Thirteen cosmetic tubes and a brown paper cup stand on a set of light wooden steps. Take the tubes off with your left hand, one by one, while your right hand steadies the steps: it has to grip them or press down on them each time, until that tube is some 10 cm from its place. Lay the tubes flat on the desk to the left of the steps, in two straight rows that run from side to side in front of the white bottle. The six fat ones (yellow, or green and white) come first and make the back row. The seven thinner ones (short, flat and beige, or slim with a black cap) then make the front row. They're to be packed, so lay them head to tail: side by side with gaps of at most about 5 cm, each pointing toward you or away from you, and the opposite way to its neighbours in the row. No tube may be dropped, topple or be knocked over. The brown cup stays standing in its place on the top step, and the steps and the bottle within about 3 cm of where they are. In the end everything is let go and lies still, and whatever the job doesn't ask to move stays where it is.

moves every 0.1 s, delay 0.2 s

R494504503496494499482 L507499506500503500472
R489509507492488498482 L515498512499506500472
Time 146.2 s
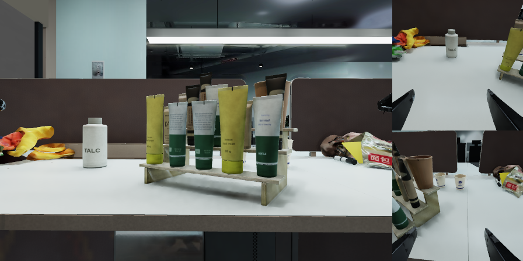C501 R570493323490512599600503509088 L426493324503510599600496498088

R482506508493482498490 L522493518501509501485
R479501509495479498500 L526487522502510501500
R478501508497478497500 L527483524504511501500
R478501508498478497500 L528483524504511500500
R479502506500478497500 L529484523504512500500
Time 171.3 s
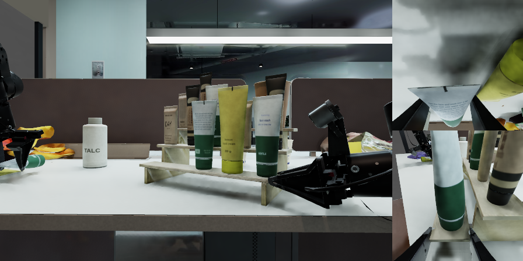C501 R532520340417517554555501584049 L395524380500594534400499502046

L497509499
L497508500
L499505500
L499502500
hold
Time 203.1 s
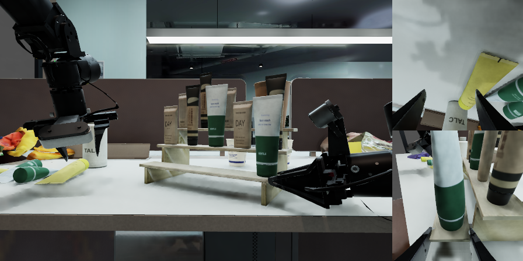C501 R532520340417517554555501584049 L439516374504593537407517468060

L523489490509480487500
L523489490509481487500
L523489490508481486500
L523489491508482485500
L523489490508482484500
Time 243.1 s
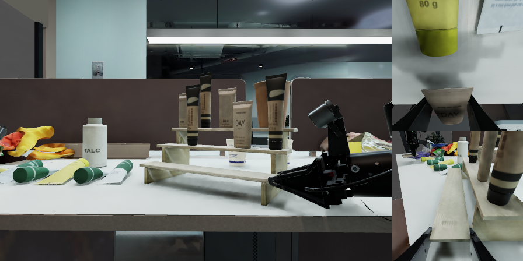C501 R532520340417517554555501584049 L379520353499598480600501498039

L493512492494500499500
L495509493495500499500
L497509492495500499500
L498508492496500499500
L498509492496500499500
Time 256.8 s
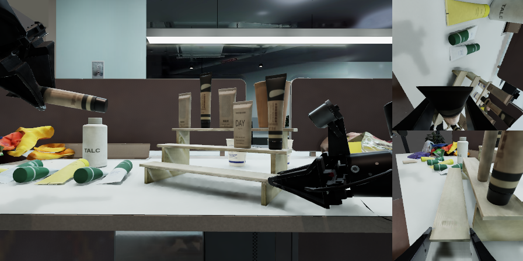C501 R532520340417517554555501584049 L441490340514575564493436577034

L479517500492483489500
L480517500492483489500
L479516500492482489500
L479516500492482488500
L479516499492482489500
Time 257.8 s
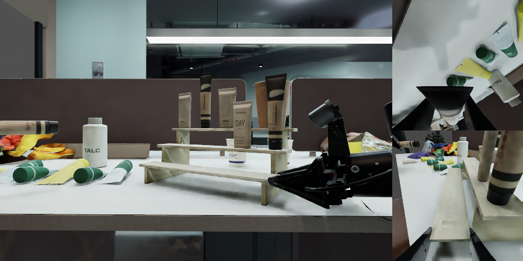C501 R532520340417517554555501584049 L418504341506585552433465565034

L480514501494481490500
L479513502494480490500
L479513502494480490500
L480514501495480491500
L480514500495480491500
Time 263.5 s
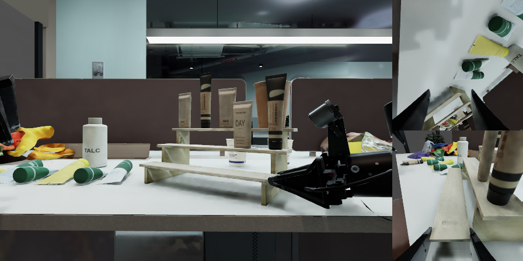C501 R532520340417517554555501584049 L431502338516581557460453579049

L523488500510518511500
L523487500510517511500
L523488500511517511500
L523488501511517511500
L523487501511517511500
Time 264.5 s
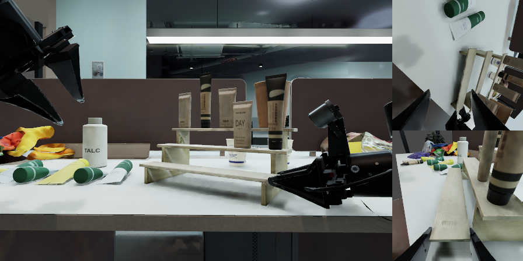C501 R532520340417517554555501584049 L456493334528571565526429566049

L525483502514515511500
L525483503514515510500
L525484503515515510500
L525484504515515511500
L525485506515514511500
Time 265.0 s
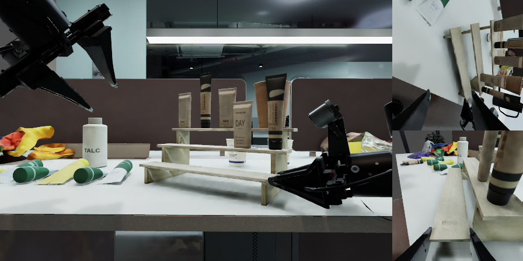C501 R532520340417517554555501584049 L468488333536564568553426542049

L525486507516514511500
L525487507516514510500
L525487508517514510500
L526489510517514510500
L526490512517513510500
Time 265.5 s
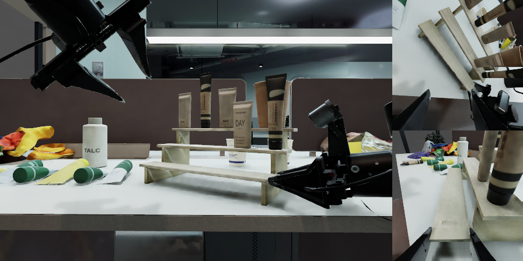C501 R532520340417517554555501584049 L480485333543558570573432512049

L526491513517513509500
L525491513518513509500
L526492514518513509500
L527493515518514509500
L527494516518514509500
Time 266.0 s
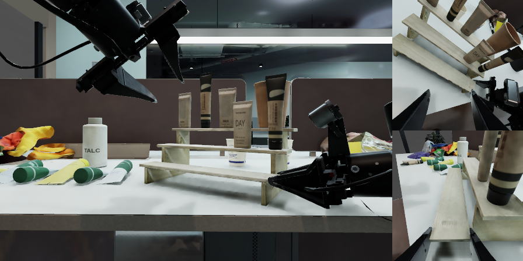C501 R532520340417517554555501584049 L491486337549551571582445483049

L527495517519514509500
L526496518519513508500
L526496519520512508500
L524496518519511507500
L521494515517510506500
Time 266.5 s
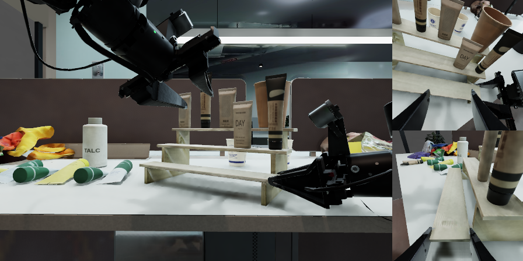C501 R532520340417517554555501584049 L503489345557543570582470452049

L517493513514508504500
L511491509510504501500
L509492508508503501500
L509492508508503501500
L509494507508503501500
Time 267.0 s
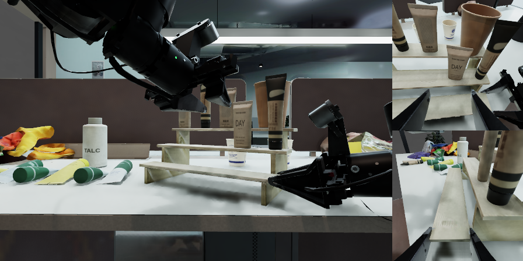C501 R532520340417517554555501584049 L510491350562537569577488437049

L508493506508503501500
L509492507508503500500
L509492507507503500500
L508493507507502500500
L505492505505501499500
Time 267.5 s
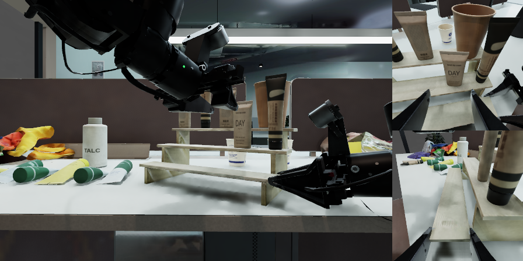C501 R532520340417517554555501584049 L514492352564534569574496433049

L503492503504501498500
L502491502503500498500
L502492502503500498500
L502493502
L502492502
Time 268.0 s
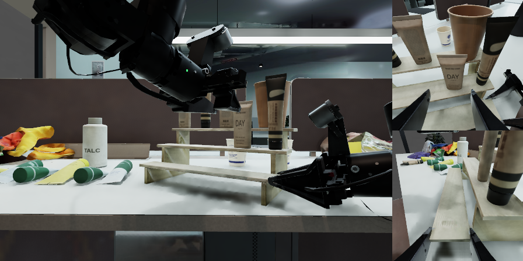C501 R532520340417517554555501584049 L515492353565533568572500431049

L501494501
L501496501
L501498501
hold
hold
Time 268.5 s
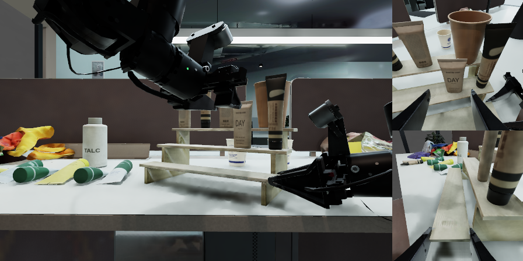C501 R532520340417517554555501584049 L515490353566530569572500431049

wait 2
L506502506
L512505512
L514508515
L512508514500499499500
L508504509
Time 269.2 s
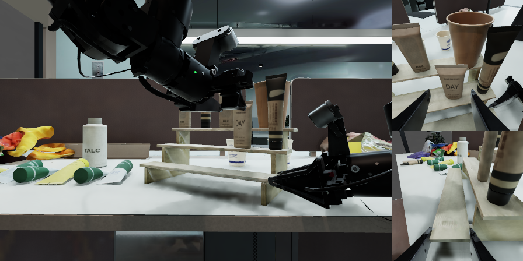C501 R532520340417517554555501584049 L519491356566530569572500431049

L506503508
L507502508
L506503508
L505503507
L502502504
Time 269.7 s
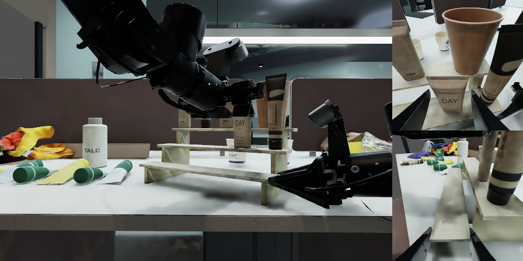C501 R532520340417517554555501584049 L523494361566529569572500431049

L502502504
L503501506
L503501506
L501501503500500500494
L499501502500499500494
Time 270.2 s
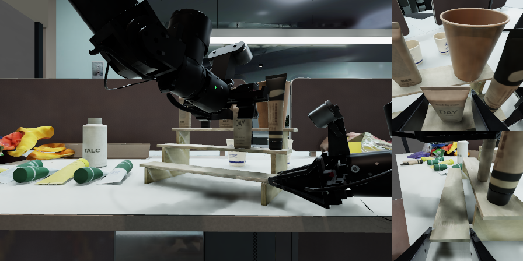C501 R532520340417517554555501584049 L525494363566529569572500431049

L498500501500499500488
L499500501500500500488
L499500500499500500488
L499500501499500500488
L498500501499499500488
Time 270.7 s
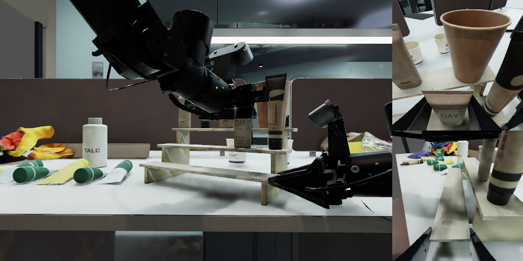C501 R532520340417517554555501584049 L526494364566528570573500431039

L498500501500499500488
L499500500500500500494
L499500500500500500494
L494493496499500500494
L490486492499499501504
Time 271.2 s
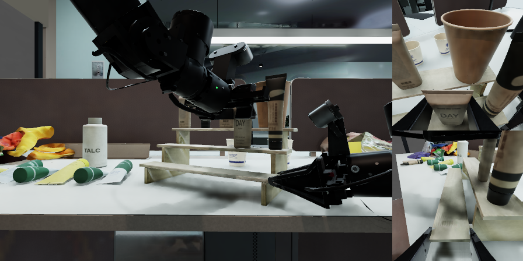C501 R532520340417517554555501584049 L526494364566529570573500431038

L480484489497498503500
L473486488494496505500
L467494489491494508500
L464500490490493509500
L463506491488493509500
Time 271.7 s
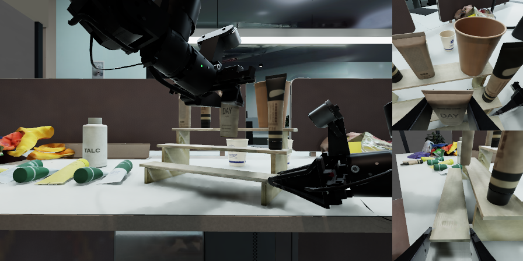C501 R532520340417517554555501584049 L517488360562536570575500434038

L463508493488493509500
L463510494488493509500
L463510495488493508500
L464509496488493507500
L465509496488494507500
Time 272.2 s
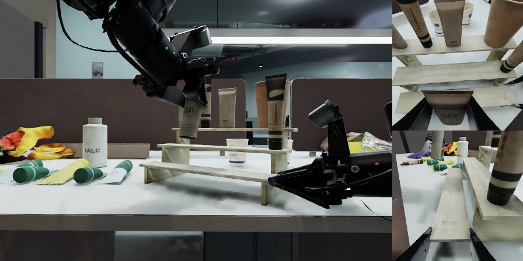C501 R532520340417517554555501584049 L499491356547556568582500443038

L466510496488494507500
L465511496488494507500
L466511496488494506500
L466511496488494506500
L466511496487494506500
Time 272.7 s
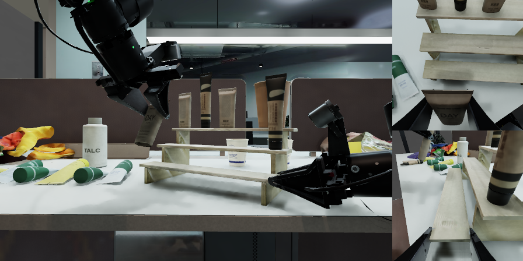C501 R532520340417517554555501584049 L481496355531573560588501453038

L466511496487494506500
L466513495486495505500
L466514494486495505500
L466514494486495505500
L467514495486495505500
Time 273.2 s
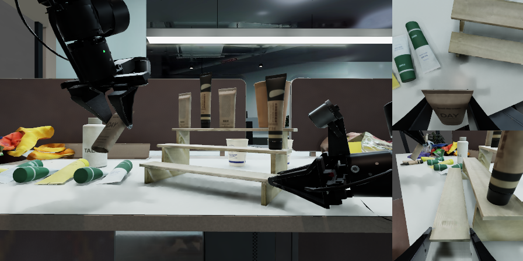C501 R532520340417517554555501584049 L464500355518586547593500464038

L467513495485495505500
L467513494485495504500
L466513493485495504500
L466513492485495504500
L467513492485495503500
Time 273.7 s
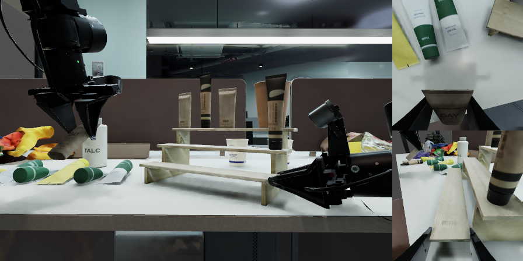C501 R532520340417517554555501584049 L447506354507595529597500474038

L467513493485495503500
L467513493484495502500
L466512492484495502500
L467512491484495502500
L467512491484495502500
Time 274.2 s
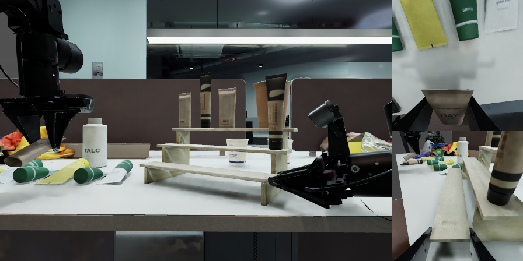C501 R532520340417517554555501584049 L430511353501600508599501485038

L467512491484495501500
L467511490484495501500
L468512490485496501500
L473513490486497500500
L482510491489498500500
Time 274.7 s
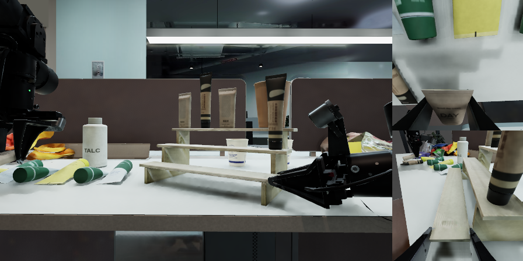C501 R532520340417517554555501584049 L413517352500599487600500495038

L488510492492499500500
L492511493494500500500
L493512493495500499500
L494510495496500500500
L495508495496500500500
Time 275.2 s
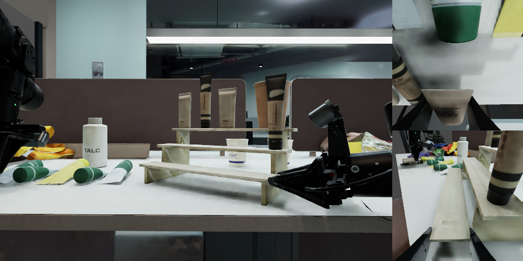C501 R532520340417517554555501584049 L405522351500597477600500499038

L497507494497501500500
L498507495
L498507495
L498508495
L498507494497500499500
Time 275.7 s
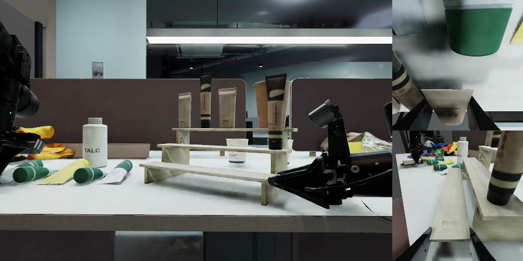C501 R532520340417517554555501584049 L403526351500597476600500500038

L499504494497500499500
L501501494497501499500
L502501495497501499500
L502501495497501499500
L502501495
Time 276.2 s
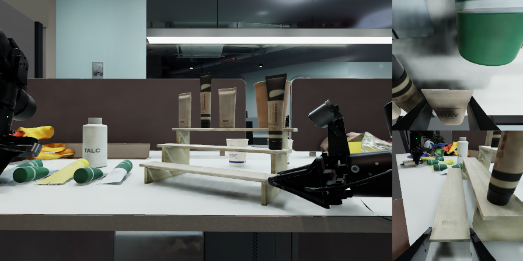C501 R532520340417517554555501584049 L402527351500597476600500500038

L502500497
L501500498
hold
hold
hold
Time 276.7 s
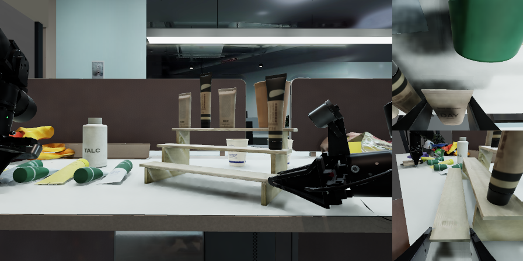C501 R532520340417517554555501584049 L402528350500597474600499499038

L500500500500500500514
L500500500500500500511
L500500500500500500506
hold
L501490500
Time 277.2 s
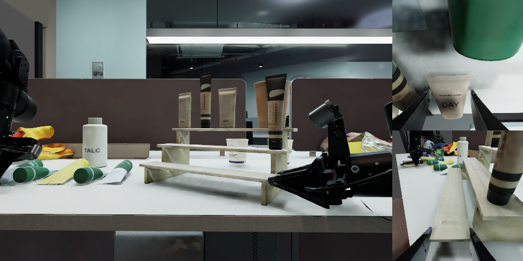C501 R532520340417517554555501584049 L403528349500596474600499499048

L503481500
L511474501503501500500
L519470501506502501500
L527476500509503500500
L532483499510503500500
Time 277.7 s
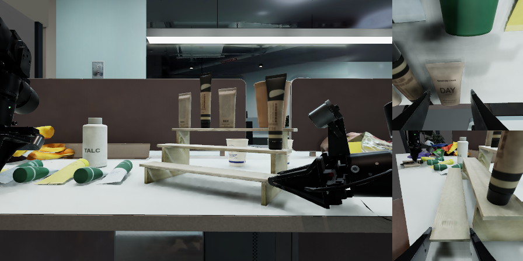C501 R532520340417517554555501584049 L405521349500597475600500497048

L534487501512503499500
L535487503514503499500
L534487504514503498500
L535487504514503498500
L535487504514503498500
